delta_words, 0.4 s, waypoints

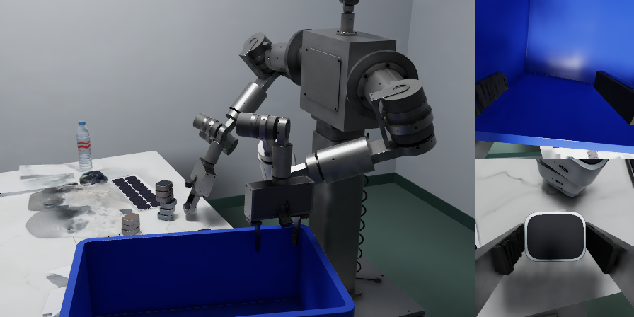R -174 866 1865, -41 91 -8, -21 -1 98, 57. L 97 683 1250, -3 100 0, -93 -3 -36, 96. Camera 911, 0 34 94, 100 0 0

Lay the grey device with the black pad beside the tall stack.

R left 4 away 7 cw 2 close 13
